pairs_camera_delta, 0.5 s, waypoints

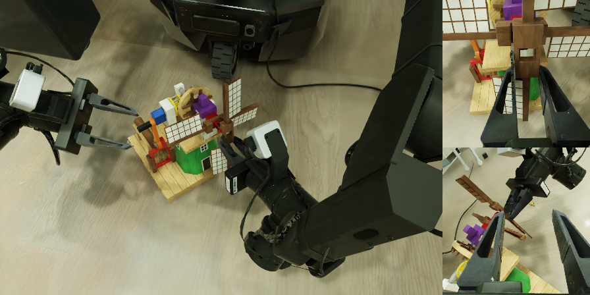R -139 -28 461, 98 22 -5, -22 96 -18, 44. L 15 -5 559, -55 -55 63, 83 -40 38, 20. Camera 642, 0 -58 -82

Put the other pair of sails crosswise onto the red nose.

R: position x=+0 y=+0 z=+0 grip=+1 | L: position x=-4 y=-2 z=+2 rotation rx=+0.1 ry=-0.3 rz=+0.2 grip=-20
